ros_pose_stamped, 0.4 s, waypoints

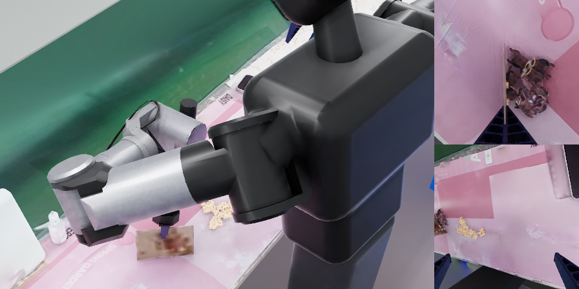R 333 -342 252, 20 57 -80, 0 -81 -58, 103. L 242 207 72, -2 24 -97, 78 -61 -16, 1. Camera -409 705 1162, 49 -51 -71, -72 -70 0
right_pose: {position: {x: 0.3326, y: -0.3424, z: 0.2518}, orientation: {x: -0.948, y: 0.031, z: -0.094, w: 0.303}}
right_gripper: {position: 0.1029}
left_pose: {position: {x: 0.2416, y: 0.2068, z: 0.0724}, orientation: {x: -0.896, y: -0.428, z: -0.043, w: 0.112}}
left_gripper: {position: 0.0010}

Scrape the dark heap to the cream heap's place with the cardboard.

right_pose: {position: {x: 0.3325, y: -0.3424, z: 0.2517}, orientation: {x: -0.948, y: 0.031, z: -0.093, w: 0.304}}
right_gripper: {position: 0.1034}
left_pose: {position: {x: 0.3063, y: 0.1562, z: 0.0733}, orientation: {x: -0.897, y: -0.431, z: -0.062, w: 0.072}}
left_gripper: {position: 0.0000}
